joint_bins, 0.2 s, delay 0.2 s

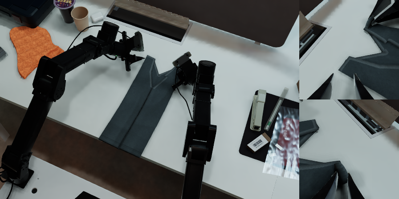R joints 15 159 134 -9 -30 -34, 650 -39 20, 55 66 -50, 82 -53 21, 16. L joints -7 147 122 -17 34 44, 630 135 47, 53 -63 -57, -83 -52 -21, 32. Camera -189 -271 1253, 46 21 -87, 42 -91 1

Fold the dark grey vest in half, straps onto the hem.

128 128 128 128 128 128 0 126 134 138 125 127 127 93
